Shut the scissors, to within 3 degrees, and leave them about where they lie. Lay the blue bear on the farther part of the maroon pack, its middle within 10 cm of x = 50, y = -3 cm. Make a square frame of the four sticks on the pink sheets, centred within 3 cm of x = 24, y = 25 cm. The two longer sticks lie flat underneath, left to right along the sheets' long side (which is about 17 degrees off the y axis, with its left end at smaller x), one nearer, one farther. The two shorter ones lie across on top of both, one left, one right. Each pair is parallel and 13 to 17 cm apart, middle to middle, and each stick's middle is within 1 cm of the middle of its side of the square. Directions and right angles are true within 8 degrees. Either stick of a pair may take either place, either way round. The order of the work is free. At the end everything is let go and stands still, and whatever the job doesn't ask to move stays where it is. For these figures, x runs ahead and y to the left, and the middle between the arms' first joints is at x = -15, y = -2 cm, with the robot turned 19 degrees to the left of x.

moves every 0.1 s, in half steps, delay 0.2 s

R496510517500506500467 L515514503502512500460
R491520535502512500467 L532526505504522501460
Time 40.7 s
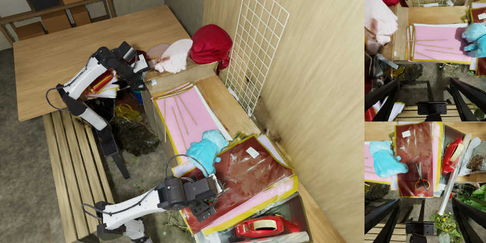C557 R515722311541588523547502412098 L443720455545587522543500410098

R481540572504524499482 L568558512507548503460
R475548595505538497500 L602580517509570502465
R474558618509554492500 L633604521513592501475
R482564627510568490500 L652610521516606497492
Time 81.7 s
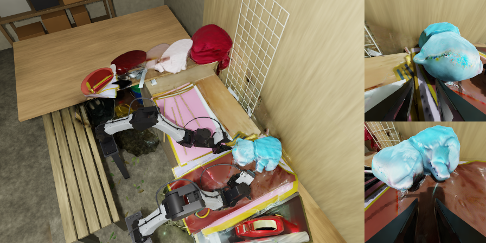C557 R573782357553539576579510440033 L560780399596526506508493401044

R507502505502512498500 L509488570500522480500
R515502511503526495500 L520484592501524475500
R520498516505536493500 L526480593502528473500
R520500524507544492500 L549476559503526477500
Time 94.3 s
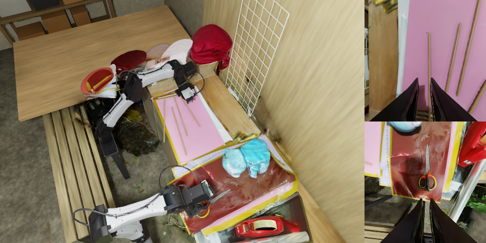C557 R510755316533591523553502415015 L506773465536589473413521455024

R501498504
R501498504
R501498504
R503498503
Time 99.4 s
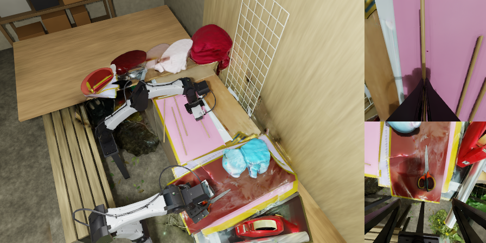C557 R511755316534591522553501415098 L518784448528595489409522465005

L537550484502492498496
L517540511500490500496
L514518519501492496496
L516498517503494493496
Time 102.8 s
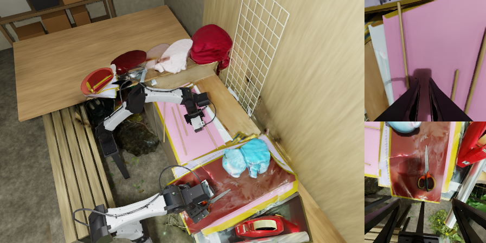C557 R511755316534591522553501415098 L514783428527595481408520468019

L419460458479518498500
L440462468485514497500
L467464480491508494500
L484466491494506493500
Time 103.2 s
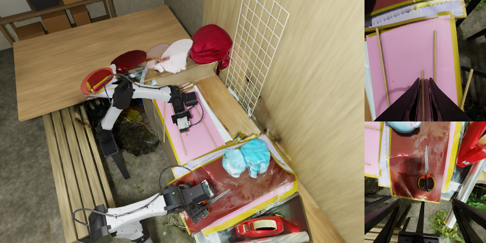C557 R511755316534591522553501415098 L497779420521592467404512474019

L493466497498502492500
L496468501498502492500
L496468501501500494500
L496470501501500494500
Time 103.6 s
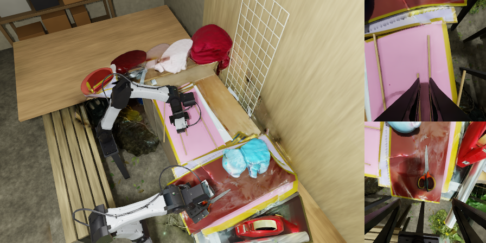C557 R511755316534591522553501415098 L495778418520591464404512476019

L496472501
L494482501
L494496501
L494506501
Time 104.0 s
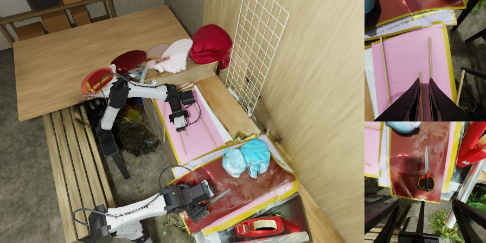C557 R511755316534591522553501415098 L495775418523590464404515476019

L496506499
L500504498
L502504500
hold
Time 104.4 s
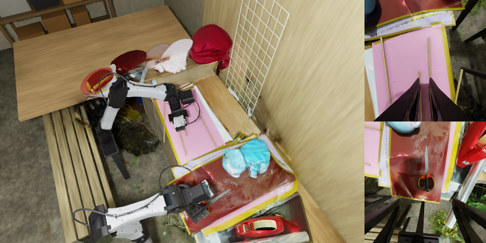C557 R511755316534591522553501415098 L494774418523590464404515476019

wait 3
L500512510505500503500
L498522519509498506500
L492546539517496513500
L488568558527494521500
L481592565530492526500
L479600566529494531500
L481584547522496524500
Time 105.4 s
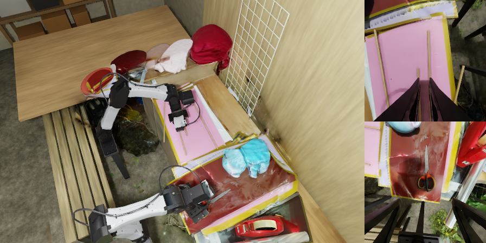C557 R511755316534591522553501415098 L494779422519593469404511475019

L486570532514498519500
L492546522511500512500
L495536515508500509500
L497526513508500507500
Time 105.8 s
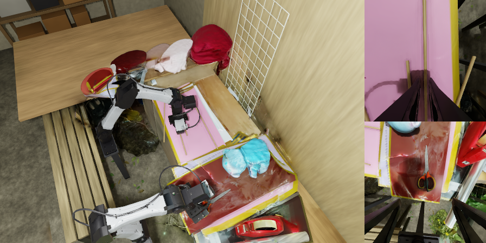C557 R511755316534591522553501415098 L491790427508597476403502474019

L499522513507500505500
L499520513505500505500
L498518511505500505500
L498518511505500505500
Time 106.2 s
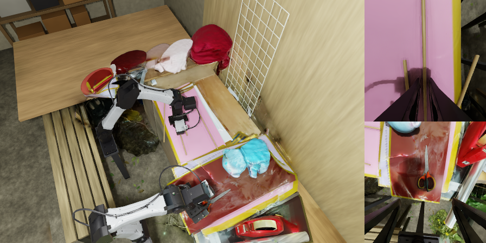C557 R511755316534591522553501415098 L490792428507597477403500474019

L498516511505500503500
L500512510
L502506508
L502504508
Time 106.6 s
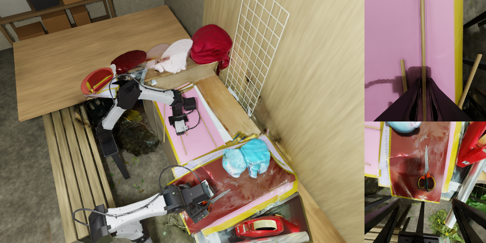C557 R511755316534591522553501415098 L490794428505597478403499474019

L501504506
L501504504
L500504502
hold
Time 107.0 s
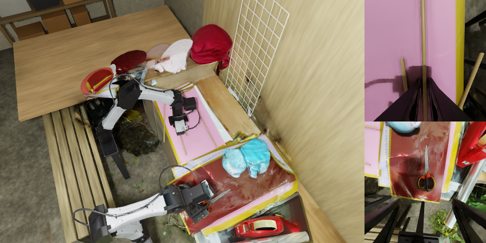C557 R511755316534591522553501415098 L490794429505598479403499474019

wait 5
L500502502500500502480
L500500502500500502480
L498500498500500502494
L495500497
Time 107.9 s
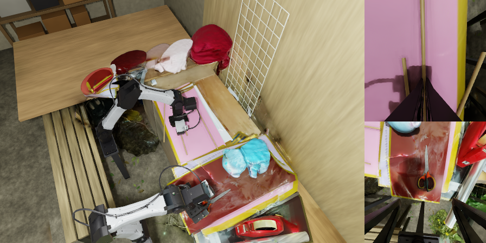C557 R511755316534591522553501415098 L491794429506598480403500474006

L498488498500500498500
L500476498501500496500
L504450499504500489496
L509426502504500483496
L511414502506500478496
L512406499503500477496
L509420496502500481496
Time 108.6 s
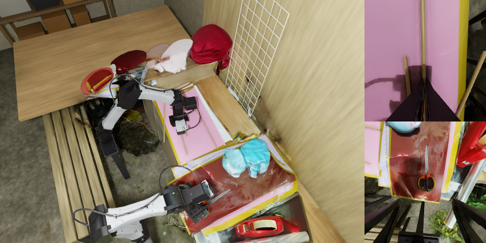C557 R511755316534591522553501415098 L491793430507598481403501474005

L505440493499500486496
L502454491500500490496
L500456492498500490496
L500456492498500490496
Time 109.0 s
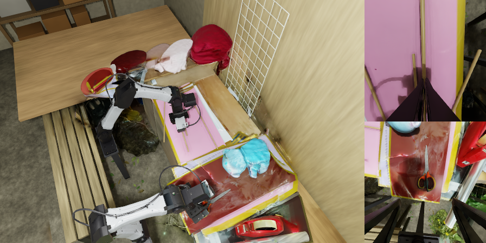C557 R511755316534591522553501415098 L492787431512598483404507474005

L500456492498500490496
L500460492498500492496
L498472492
L496490491
L496502491
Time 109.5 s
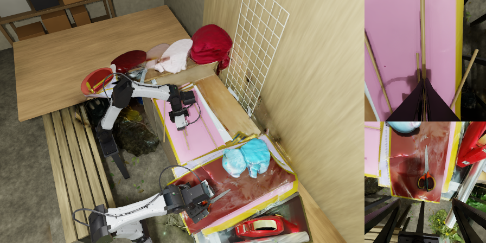C557 R511755316534591522553501415098 L493783431516597484404511474005

L498504492
L499504494
L501504496
L501504496
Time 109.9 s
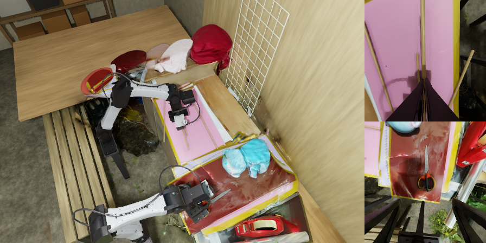C557 R511755316534591522553501415098 L493781430516597483404511474005

L502504498
L500504500
L500504502
L500504500
L500504500
L500504500
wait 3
L502508489498496502496
L503514477497490503496
L500534463496484509496
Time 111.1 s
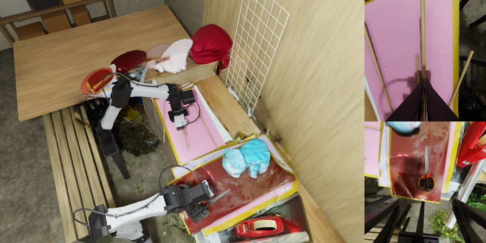C557 R511755316534591522553501415098 L493781430516597483404511474005

L498554451495482513496
L494564462495486515496
L494564481495488515496
L495550497498492511496
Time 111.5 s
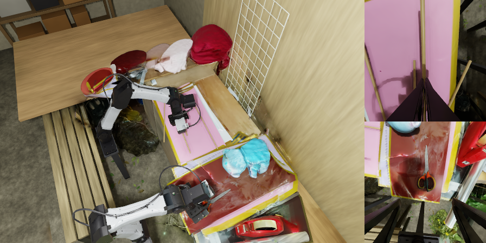C557 R511755316534591522553501415098 L492785425513597481406506468005

L498534500500496508496
L498520502
L500514502
L500510502
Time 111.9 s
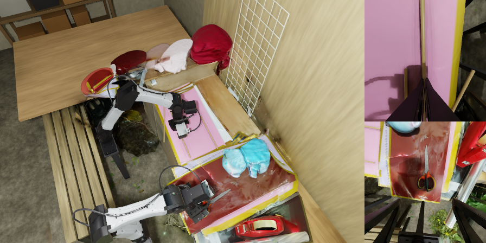C557 R511755316534591522553501415098 L491792422507598480406500465005

L500506502
L502506502
L502506502
L502506502
L503504503
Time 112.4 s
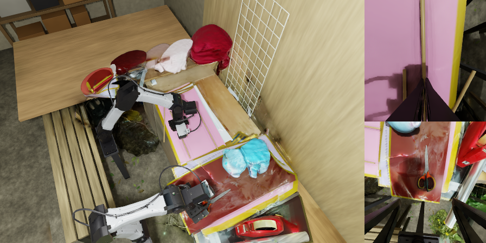C557 R511755316534591522553501415098 L491792422507598480407499464005

L503500503
L505498503
L504498501
L502498502
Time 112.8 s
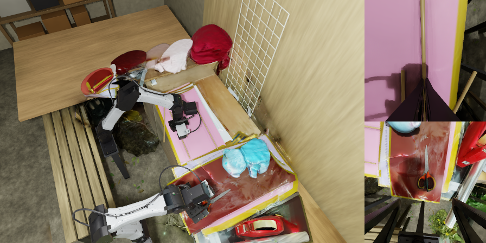C557 R511755316534591522553501415098 L491793422506598480407498464005

L503498503
L503498503
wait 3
L498498500500500500516
L498498500500500500516
L502484500501500496513
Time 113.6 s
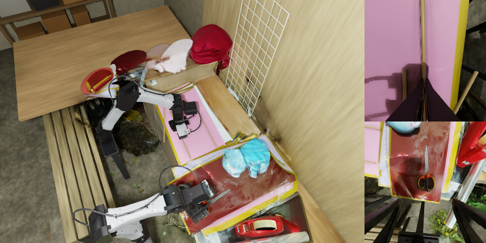C557 R511755316534591522553501415098 L491793422507598480407499464005

L504470501500500492500
L509438504503500483500
L514408507503500475500
L522392555498504470500
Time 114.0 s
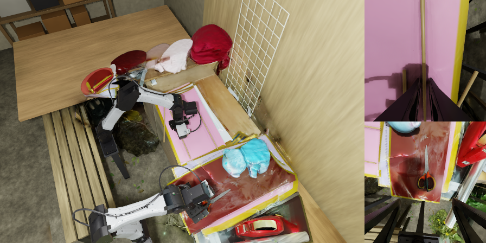C557 R511755316534591522553501415098 L491793423507598481407499464020

L523394599491508467500
L522420632484512473500
L510444635479516478500
L500474588479522488500
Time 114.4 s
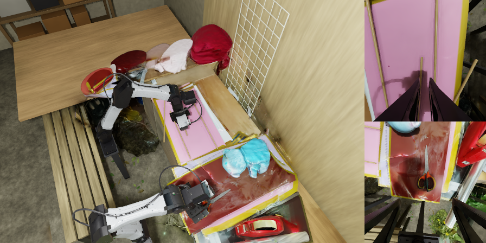C557 R511755316534591522553501415098 L496779433521596481408513464020

L493496544479524496500
L486502503482520500500
L490498482485516499500
L491496477487512499500
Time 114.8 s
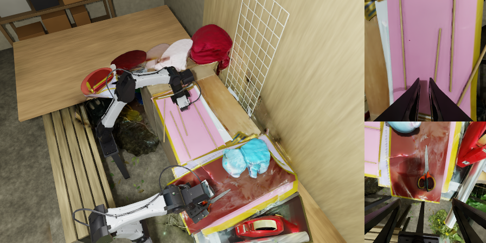C557 R511755316534591522553501415098 L498774454528593476408519465020

L493496479490508500500
L496496482492506500500
L499496484492506500500
L499496488494504499500
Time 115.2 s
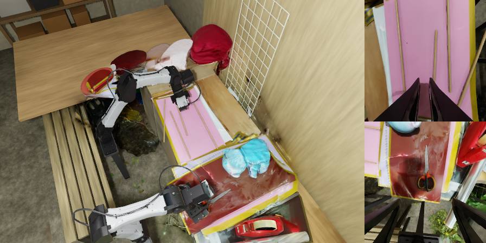C557 R511755316534591522553501415098 L498774452527592472407518469020

L500498492
L499502496
hold
hold
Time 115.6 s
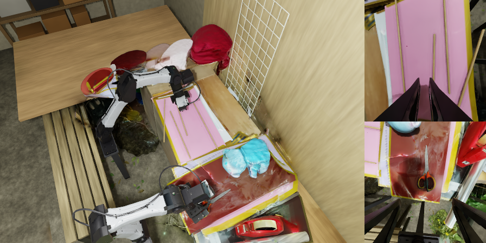C557 R511755316534591522553501415098 L497773451527591469406517470020

hold
hold
hold
hold
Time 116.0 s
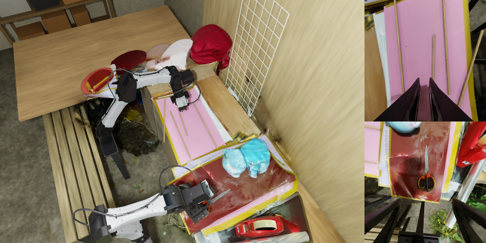C557 R511755316534591522553501415098 L497774451526591468406517470020

hold
L495516507507500505500
L491532514513500512500
L481568525522500524500
L472600533528502535500
L473604526524502536500
L474592520519502531500
L481562516512502520500
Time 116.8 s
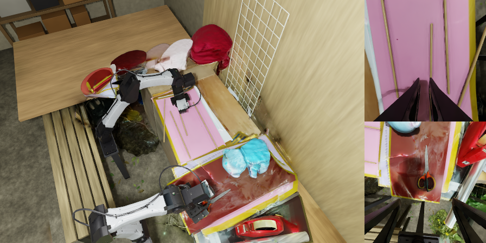C557 R511755316534591522553501415098 L495782453517595474405509472020

L486538513509500512500
L492522510508500507500
L494514509507500505500
L493510508507500503500
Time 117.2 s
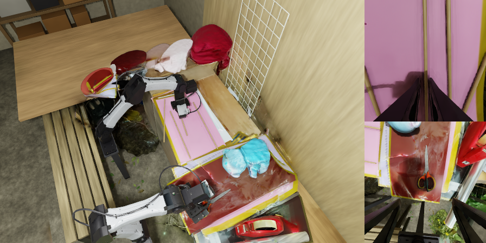C557 R511755316534591522553501415098 L493792454507597477404500473020

L493508506505500503500
L493508506505500505500
L491508506505500505500
L493508504
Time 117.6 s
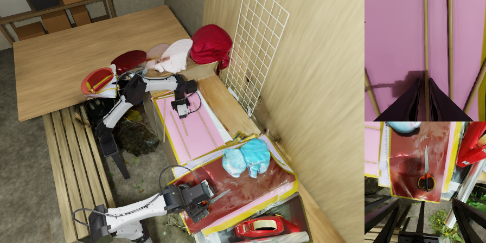C557 R511755316534591522553501415098 L493792454507597478404501473020

L494508501
L494506499
L496504499
hold
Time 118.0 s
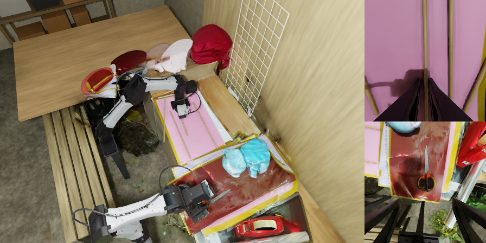C557 R511755316534591522553501415098 L493793455505598480404500473020

hold
hold
L502500498500500500480
L502500498500500500480
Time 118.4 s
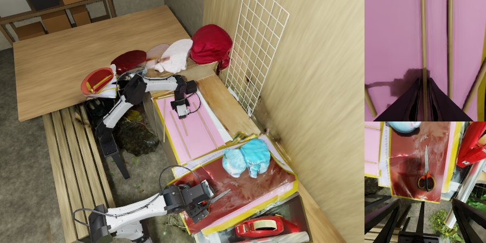C557 R511755316534591522553501415098 L492793455505598480404499473020

L500500498500500500493
hold
L500482502501498496500
L503464503502500491500
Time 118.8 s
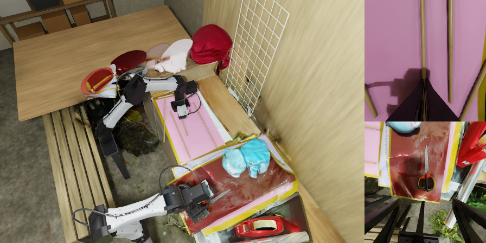C557 R511755316534591522553501415098 L492794455505598480404499473005

L511424502506496482496
L519382502511492473496
L545370470508452470496
L569374438504414469496
L580414407493384475496
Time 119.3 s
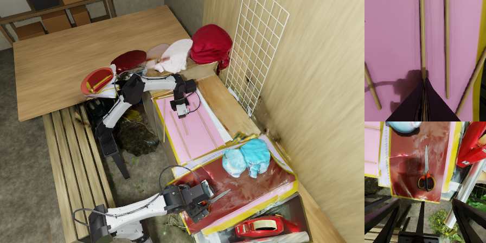C557 R511755316534591522553501415098 L493788455509598482405503470005

L584450396484366481496
L586470406478354484496
L587470418478348482496
L590464423479344480496
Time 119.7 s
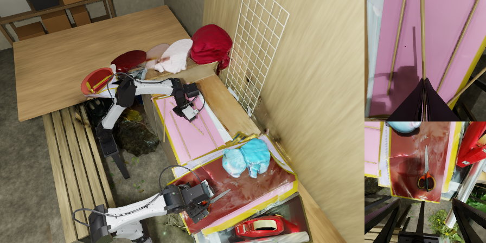C557 R511755316534591522553501415098 L502779437522597488428508431005

L590468422479342480496
L584500433485354487496
L574536443488368492496
L542562479493404504496
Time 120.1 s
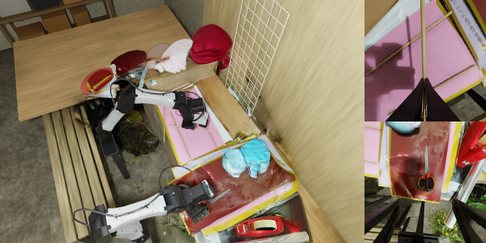C557 R511755316534591522553501415098 L510778423528596497480503402005

L513568505498438509496
L505540523501462506496
L510512527504478499496
L515494523505486495496
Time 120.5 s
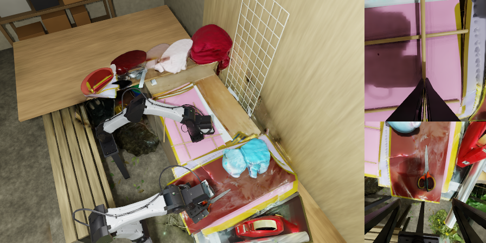C557 R511755316534591522553501415098 L516790411522597505529499404005

L515494523505490495496
L515494521505492495496
L513494522505492495496
L513494522505492495496
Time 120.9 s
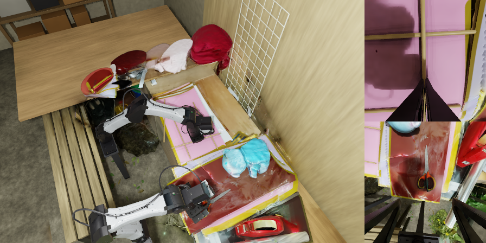C557 R511755316534591522553501415098 L516792412521598506533499406005

L513494522505492495496
L512492520503494495496
L512492516503496495496
L508492509
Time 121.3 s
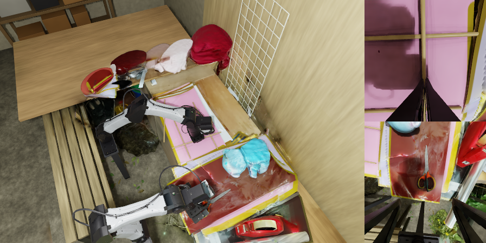C557 R511755316534591522553501415098 L517792412521597508535500406005

L506494499
L505494495
L505494495
L505494493
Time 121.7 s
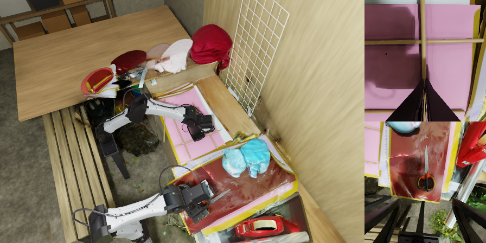C557 R511755316534591522553501415098 L517791415522597510537501407005

L505494493
L503496493
L502496498
hold
